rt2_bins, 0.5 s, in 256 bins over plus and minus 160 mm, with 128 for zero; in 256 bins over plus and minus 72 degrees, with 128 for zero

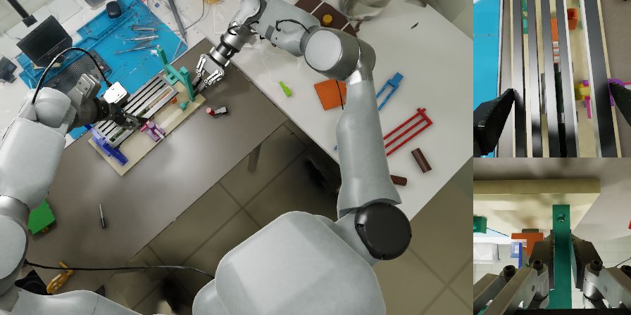R 571 -120 47, -18 85 -49, -98 -20 0, 16. L 587 49 104, 10 -48 -87, -98 -20 0, 84. Camera 98 34 1074, 22 -14 -96, -55 -84 0

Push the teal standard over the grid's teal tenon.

0 128 131 128 128 128 128 255 128 128 128 128 128 128 145
